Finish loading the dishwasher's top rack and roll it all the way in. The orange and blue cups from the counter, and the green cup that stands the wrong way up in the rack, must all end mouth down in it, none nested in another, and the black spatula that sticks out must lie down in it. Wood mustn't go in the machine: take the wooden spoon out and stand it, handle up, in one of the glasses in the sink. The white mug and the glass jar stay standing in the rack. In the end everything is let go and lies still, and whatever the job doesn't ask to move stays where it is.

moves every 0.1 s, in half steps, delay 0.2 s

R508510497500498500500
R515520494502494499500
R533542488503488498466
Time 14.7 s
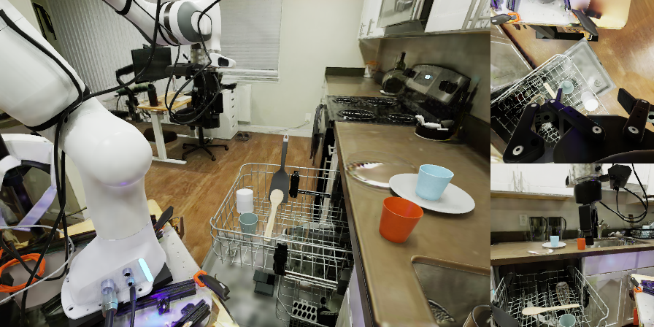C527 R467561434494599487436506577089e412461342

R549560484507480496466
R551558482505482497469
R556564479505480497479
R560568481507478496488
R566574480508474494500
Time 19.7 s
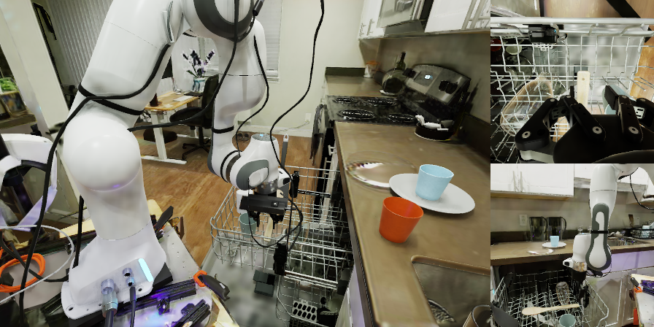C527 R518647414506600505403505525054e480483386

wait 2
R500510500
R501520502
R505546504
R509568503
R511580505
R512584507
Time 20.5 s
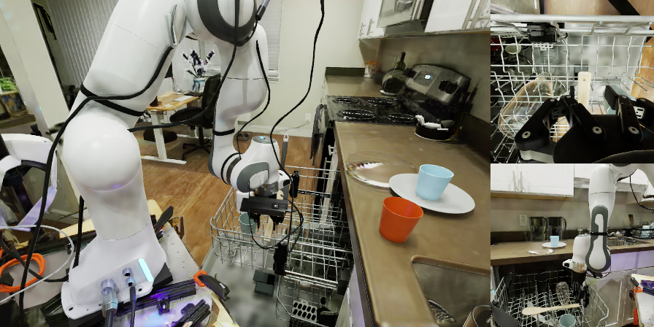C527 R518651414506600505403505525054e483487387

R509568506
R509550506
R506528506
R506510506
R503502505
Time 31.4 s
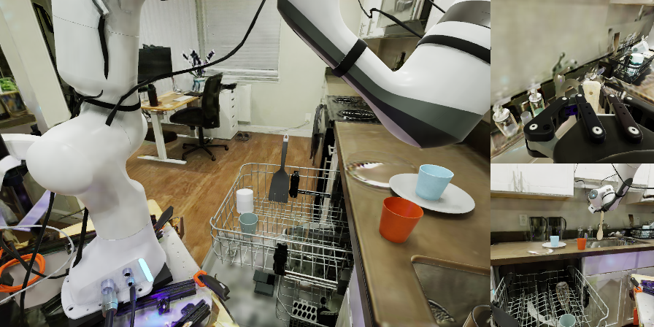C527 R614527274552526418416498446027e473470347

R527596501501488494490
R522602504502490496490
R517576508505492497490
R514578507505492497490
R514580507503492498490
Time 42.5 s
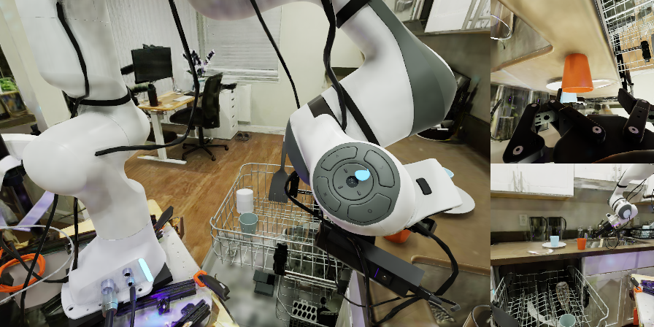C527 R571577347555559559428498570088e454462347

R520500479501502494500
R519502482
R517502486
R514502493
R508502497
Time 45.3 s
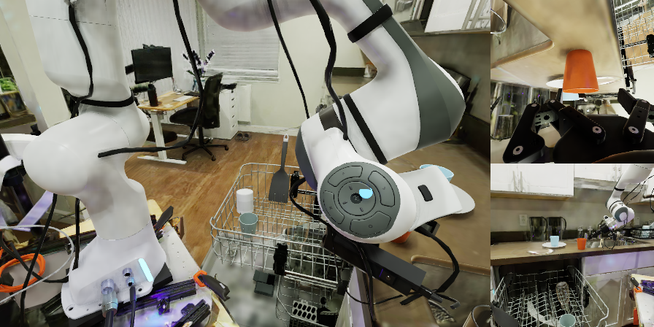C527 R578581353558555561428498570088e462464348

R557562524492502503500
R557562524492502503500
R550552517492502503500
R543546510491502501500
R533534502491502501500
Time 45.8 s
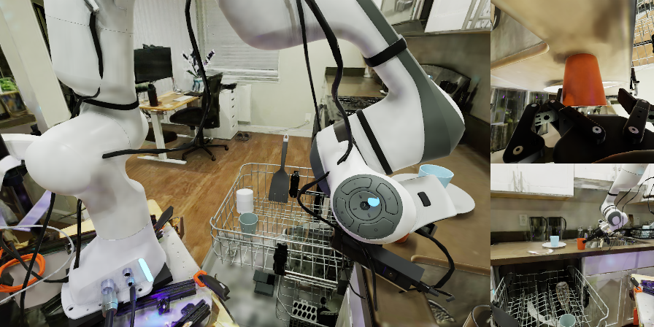C527 R584588358557555561428498570088e469467349

R525526495491502501500
R519522492491502501500
R517520493491502501500
R515520494494502502460
R515520494494502502460
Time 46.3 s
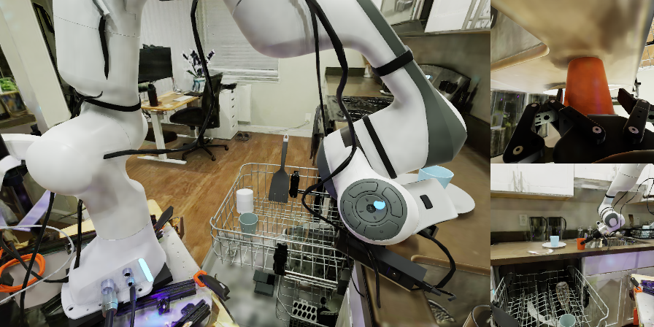C527 R586590359557555560428499570088e472469349

R514518495494502502460
R511514498496500501460
R504506499493498504460
R500498500488498508460
R498490504477492516460
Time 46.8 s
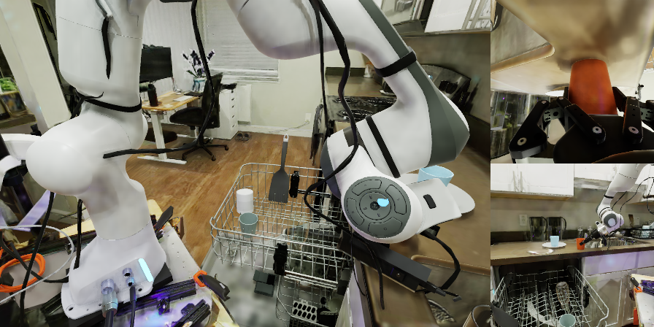C527 R589590359558557558429500570071e473470350

R492480510469490521490
R491478518460488527490
R490474524456488527490
R489472527456488527490
R489470527456488527490
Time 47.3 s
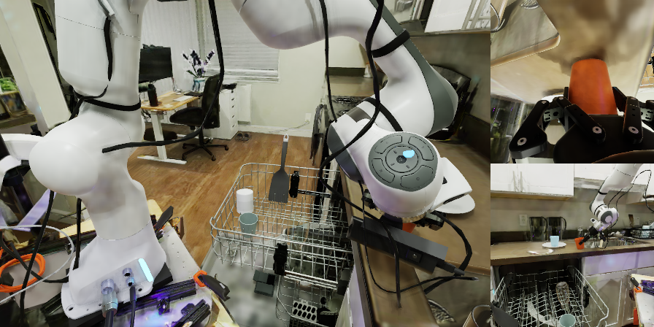C527 R590589361547574549423506564071e472469353

R489470522457488526490
R490472517456490527490
R489480512456492527490
R488486511456492527490
R483498511457492529490
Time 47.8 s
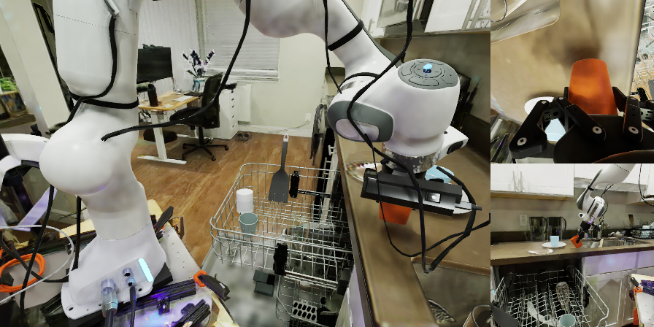C527 R590586368529592527416511552071e470468359

R486510507456492532490
R488518503453492534490
R492524498450492534490
R495524496449492532490
R498522494449494532490
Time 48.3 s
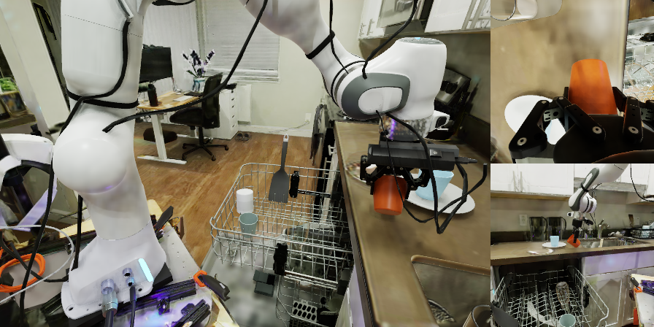C527 R588586375513599503409510540071e473471365

R500518493446494531490
R502514489445494530490
R504512488444494528490
R505510487443494526490
R507510481451498521490
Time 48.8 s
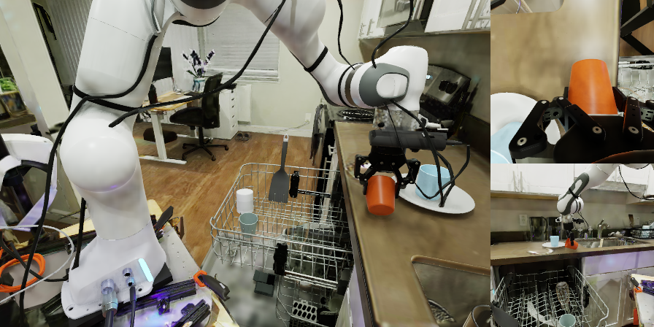C527 R587591380496597476404503528071e481479375

R509510477460500515490
R508510468472504509490
R507514464480508506490
R502512460485510503490
R500516461487510502490
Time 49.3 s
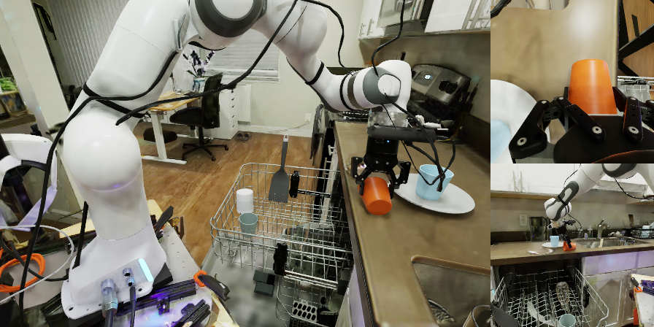C527 R588594383490591459402499521071e486487383

R498516461487510502490
R498516461488510501490
R498516461488510501518
R498516461488510501517
R498516461488510501517
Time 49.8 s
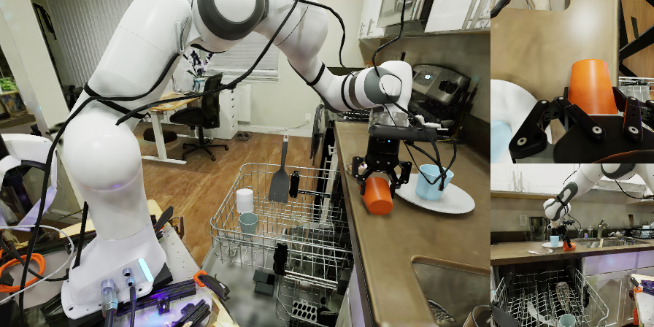C527 R588594383489590459402498522071e487488383

R499512462488508501512
R501492473494506499500
R497480485501504497500
R492466498512504497500
R487454506520502494500
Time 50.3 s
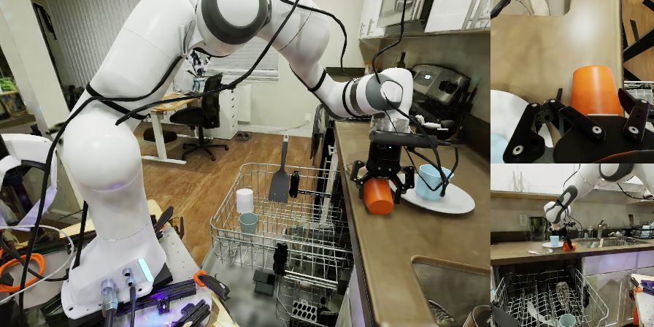C527 R589597379488589456403499525088e488489383

R482450505535502491500
R469452501548500489500
R461460495555498489500
R456466491559496487500
R456470499559496487500
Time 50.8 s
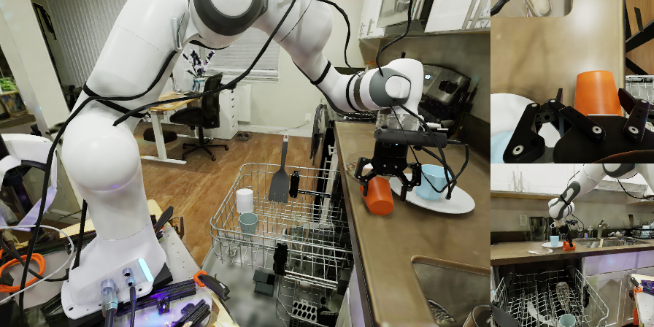C527 R590593377493596473404501527088e485483376

R458474506560496486500
R463476513559494484500
R468478517558494482500
R472478516556494484500
R474476515555496482500
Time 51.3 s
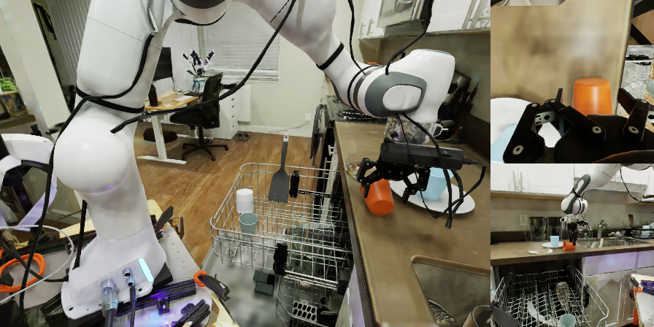C527 R588592376501600508404498528088e480476366

R478476515554496480500
R480474513554496480500
R482474512551496480500
R483474511551496480500
R486480515551496480500
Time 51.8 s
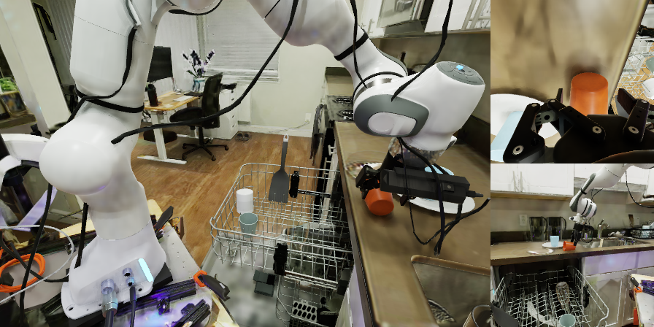C527 R588593377508592538404497528088e479474359

R485486517551494480500
R490494521553494481500
R495500521548494482500
R497502521539494486500
R502500521533494485500
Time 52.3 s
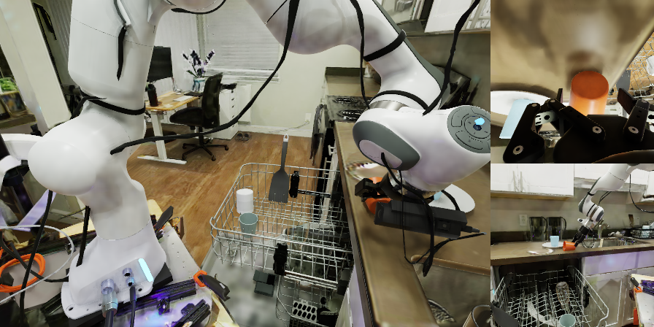C527 R587594378517575564404498528088e481475352

R506494523532494486500
R508490523532496486500
R511486519527496486500
R511486517524496486500
R510484515524496486500
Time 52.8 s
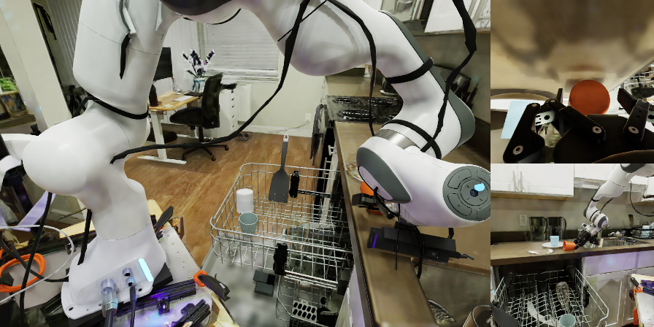C527 R587598379519563575404497527088e486479348

R508480516518496488500
R505478514515496490500
R505474514510496490500
R505472514508496490500
R505472514506498491500
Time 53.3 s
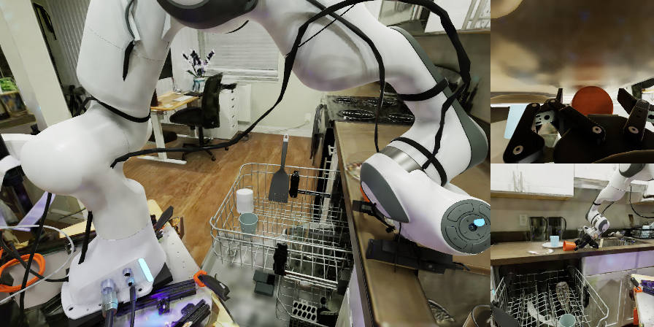C527 R588600379520556580404497527088e488482346

R502472513506498491500
R500476510506498494500
R496480505504498495500
R496486501
R496490501
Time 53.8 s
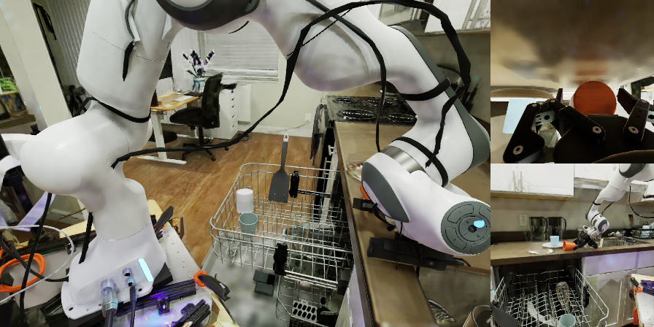C527 R589597381521553582403500525088e488482346

R494494502
R494498502
R491502501
R493502500
R494502499
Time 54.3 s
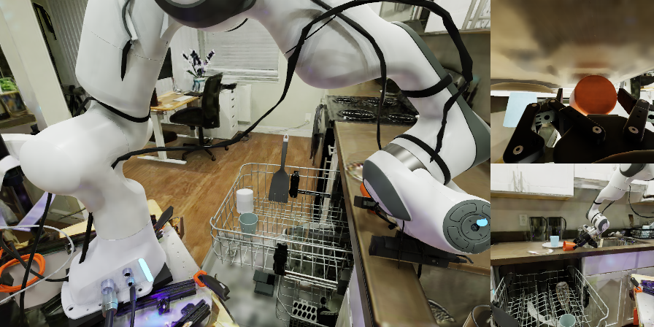C527 R589596381522553582403501525088e488481345

hold
hold
hold
hold
R502502499498500501460
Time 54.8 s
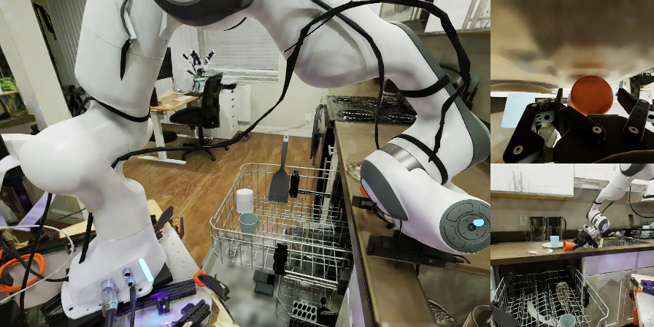C527 R588596381521553582403500525088e487481345

R502502499498500501460
R502502499498500501460
R502502499498500501460
R502496499498500501460
R502490499497500502460
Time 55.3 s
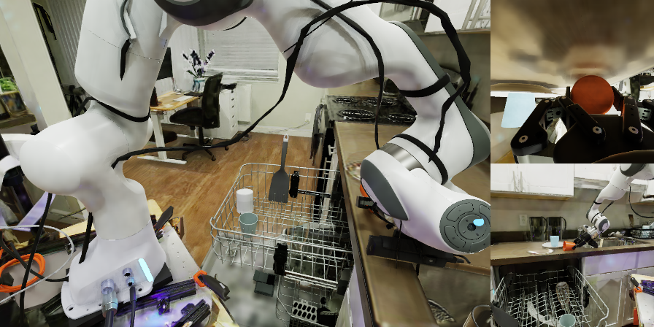C527 R588596381521553582403500525064e487481345

R497468499488500503460
R491450501482500505460
R473436506468500510490
R455430511458500514490
R430440518452502515490
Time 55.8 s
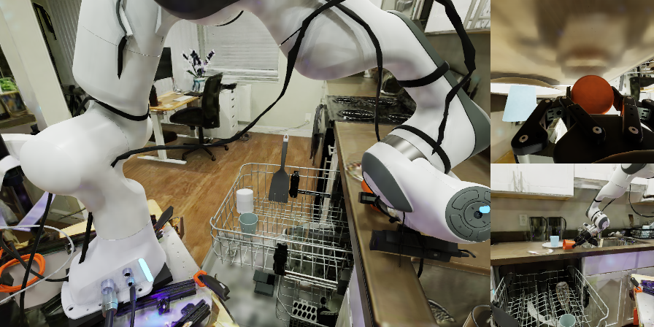C527 R589591381521557579403501525064e483477347

R411454522450502515490
R417474517459502511490
R412488513461504510490
R409498511463504510490
R410504510463504510490
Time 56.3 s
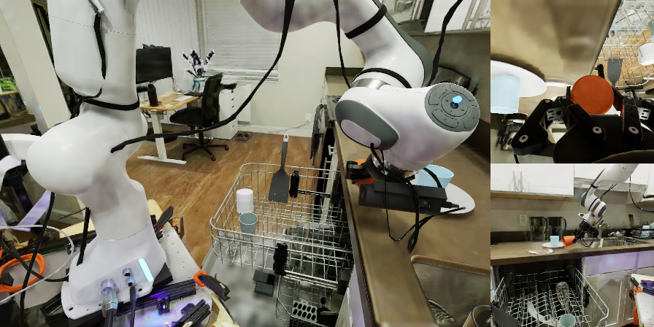C527 R576582386515577562403500523064e467467354

R406502515462504509490
R407500520460504508490
R410498520461504507490
R412504523463504506490
R412510523465504505490
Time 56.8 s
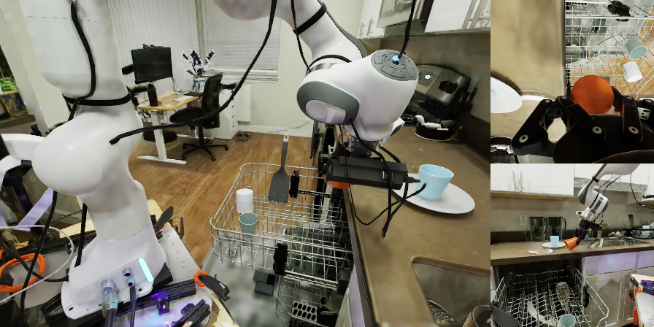C527 R559583390508590543403498523064e454461356

R412516521465504505490
R415524521466504504490
R419528523468504502490
R422532524468504502490
R445524518476504500490
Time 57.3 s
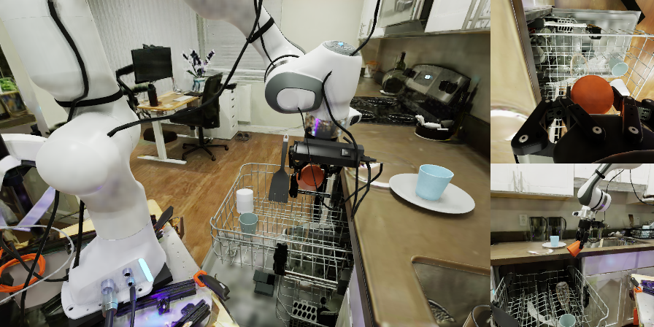C527 R542587394502597523403497524064e443459358

R447524519477502498490
R446526520476502500490
R436532524471502500490
R451524524477502498490
R447524526478502500490
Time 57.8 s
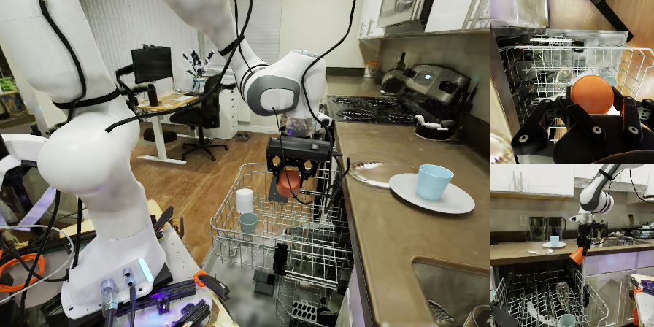C527 R526594398498600505403497524064e439459360

R445526525476502500490
R434530528474502501490
R447524526478502500490
R443526526478502503490
R440528526475502505490
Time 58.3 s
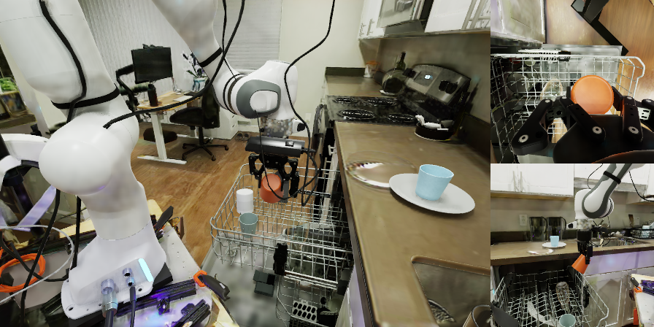C527 R515600402497600493403499524064e438459362

R433534529471502507490
R447530529477502506490
R448536530477502506490
R448542530475502505490
R443548534473502506490
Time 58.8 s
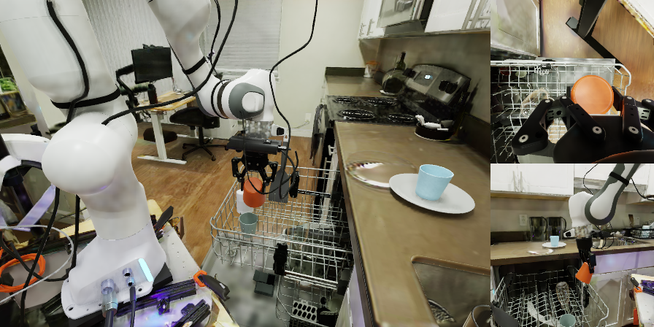C527 R501606405493597477403499524064e441460365

R451564538473502506490
R463578537474502508490
R475582534477504508490
R491592530481504508490
R502600528483504507490
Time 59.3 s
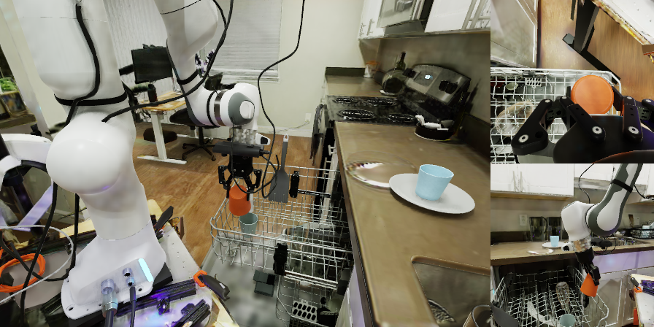C527 R491615407491593464403500524064e451463370

R510606522483504504490
R513612520485504503490
R513616520488504503490
R513608520489502502490
R515610522493502500490
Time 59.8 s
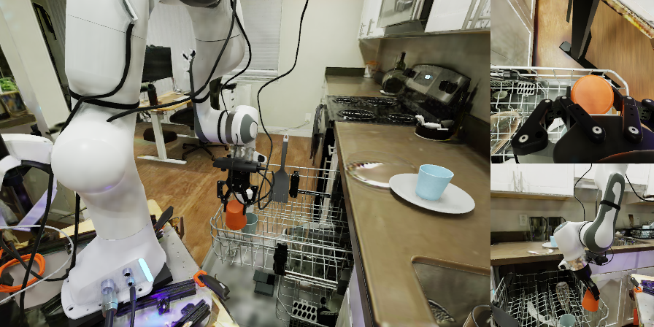C527 R489631408487589456403498525064e470472378

R517614522
R516602523
R515598519
R514590517
R516582516
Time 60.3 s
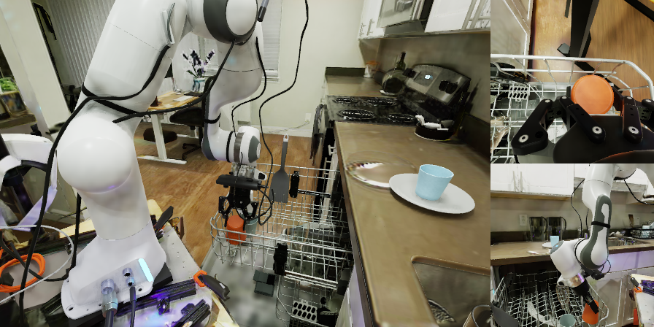C527 R489649408485587453403497525064e482485386

R516570516
R515560514501502494490
R516554513501502494490
R515548512503500493490
R515544512503500493490
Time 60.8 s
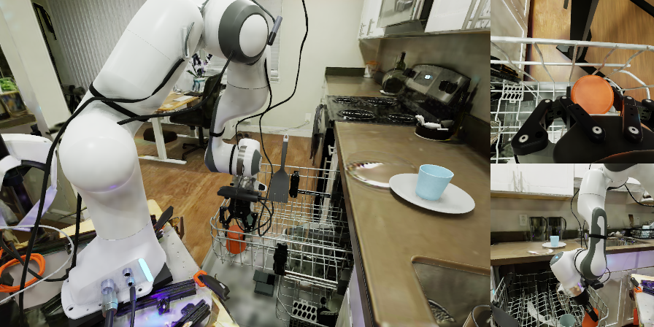C527 R489657408485587453403497525064e487492390

R514542510501500494490
R512536511
R512536511
R514536510501500494490
R514532510503500493490
